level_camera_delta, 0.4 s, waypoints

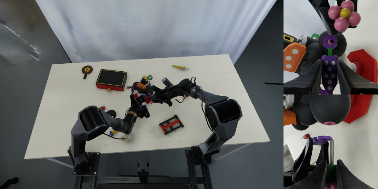R 50 791 455, -71 70 10, 66 70 -27, 12. L -5 815 474, 42 25 87, 32 86 -40, 19. Camera 934, -1 85 53, 100 1 0

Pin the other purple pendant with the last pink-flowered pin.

R499499499499499501488 L508505501503501503486
